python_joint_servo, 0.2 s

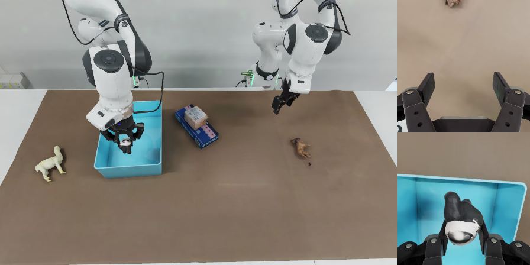R joints -11 11 29 -107 -13 116 17, 580 -252 174, 4 -10 -99, 13 -99 10, 40. L joints -2 -24 -9 -149 -4 125 -37, 394 362 140, -1 1 -100, 55 -84 -1, 75. Camera 1044 -27 873, -59 4 -81, 3 100 3
right.servo_j([-0.193, 0.184, 0.505, -1.872, -0.222, 2.026, 0.302])
right.gripper.move(0.040)
left.servo_j([-0.031, -0.422, -0.155, -2.594, -0.072, 2.177, -0.652])
left.gripper.move(0.075)

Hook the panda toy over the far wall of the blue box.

right.servo_j([-0.148, 0.291, 0.497, -1.760, -0.337, 1.967, 0.344])
right.gripper.move(0.000)
left.servo_j([-0.037, -0.414, -0.151, -2.580, -0.072, 2.179, -0.644])
left.gripper.move(0.074)
